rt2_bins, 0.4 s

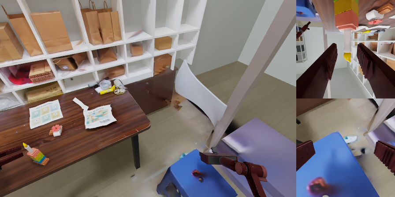R 609 -390 -154, 61 2 -79, -1 -100 -4, 92. L 476 535 129, 68 -69 -25, 72 70 0, 30. Base. Camera 182 1 692, 75 -1 -66, -1 -100 1

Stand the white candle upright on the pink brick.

0 128 128 128 128 128 128 0 119 137 139 126 130 127 172 128 128 128
